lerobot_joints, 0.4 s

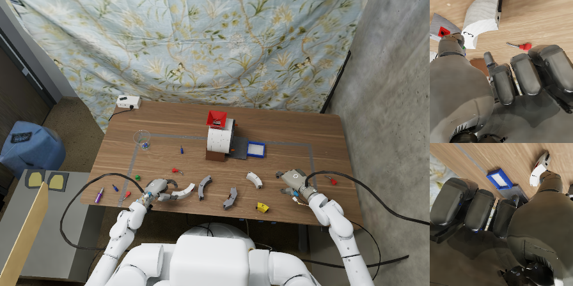R joints -106 -52 42 -132 -34 18 21, 410 -292 194, 25 7 -97, -93 -26 -26, 49, tips -42 -144 235, -37 -204 236, -9 -152 134, 12 -153 130, 32 -157 124. L joints 101 37 -14 -128 28 -3 -10, 382 218 87, 12 -49 -86, 98 20 2, 40, tips -56 144 228, -56 195 229, -23 155 128, -2 156 126, 18 164 119. Camera -106 5 1329, 54 2 -84, 6 -100 1
{"right_j1.pos": -106.3, "right_j2.pos": -52.3, "right_j3.pos": 41.6, "right_j4.pos": -132.0, "right_j5.pos": -34.0, "right_j6.pos": 18.3, "right_j7.pos": 21.4, "right_grip.pos": 51, "right_thumb_x.pos": -41.7, "right_thumb_y.pos": -143.5, "right_thumb_z.pos": 235.5, "right_index_x.pos": -37.5, "right_index_y.pos": -204.0, "right_index_z.pos": 236.2, "right_middle_x.pos": -9.4, "right_middle_y.pos": -151.7, "right_middle_z.pos": 133.9, "right_ring_x.pos": 12.0, "right_ring_y.pos": -153.3, "right_ring_z.pos": 129.6, "right_little_x.pos": 31.9, "right_little_y.pos": -156.6, "right_little_z.pos": 123.7, "left_j1.pos": 100.9, "left_j2.pos": 37.4, "left_j3.pos": -14.5, "left_j4.pos": -128.4, "left_j5.pos": 27.7, "left_j6.pos": -2.8, "left_j7.pos": -9.8, "left_grip.pos": 42, "left_thumb_x.pos": -55.8, "left_thumb_y.pos": 144.0, "left_thumb_z.pos": 228.2, "left_index_x.pos": -55.5, "left_index_y.pos": 194.7, "left_index_z.pos": 229.5, "left_middle_x.pos": -23.0, "left_middle_y.pos": 155.3, "left_middle_z.pos": 127.5, "left_ring_x.pos": -2.0, "left_ring_y.pos": 156.2, "left_ring_z.pos": 125.9, "left_little_x.pos": 18.4, "left_little_y.pos": 164.2, "left_little_z.pos": 119.5}

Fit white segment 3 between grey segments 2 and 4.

{"right_j1.pos": -106.3, "right_j2.pos": -52.3, "right_j3.pos": 41.6, "right_j4.pos": -132.0, "right_j5.pos": -34.0, "right_j6.pos": 18.3, "right_j7.pos": 21.4, "right_grip.pos": 54, "right_thumb_x.pos": -41.7, "right_thumb_y.pos": -143.7, "right_thumb_z.pos": 235.5, "right_index_x.pos": -37.3, "right_index_y.pos": -203.4, "right_index_z.pos": 236.1, "right_middle_x.pos": -9.4, "right_middle_y.pos": -151.7, "right_middle_z.pos": 133.9, "right_ring_x.pos": 12.0, "right_ring_y.pos": -153.3, "right_ring_z.pos": 129.6, "right_little_x.pos": 31.9, "right_little_y.pos": -156.6, "right_little_z.pos": 123.7, "left_j1.pos": 98.0, "left_j2.pos": 37.0, "left_j3.pos": -9.2, "left_j4.pos": -124.0, "left_j5.pos": 30.6, "left_j6.pos": -3.6, "left_j7.pos": -6.8, "left_grip.pos": 46, "left_thumb_x.pos": -55.4, "left_thumb_y.pos": 144.9, "left_thumb_z.pos": 228.1, "left_index_x.pos": -55.5, "left_index_y.pos": 194.5, "left_index_z.pos": 229.5, "left_middle_x.pos": -23.0, "left_middle_y.pos": 155.3, "left_middle_z.pos": 127.6, "left_ring_x.pos": -2.0, "left_ring_y.pos": 156.2, "left_ring_z.pos": 125.9, "left_little_x.pos": 18.4, "left_little_y.pos": 164.2, "left_little_z.pos": 119.5}
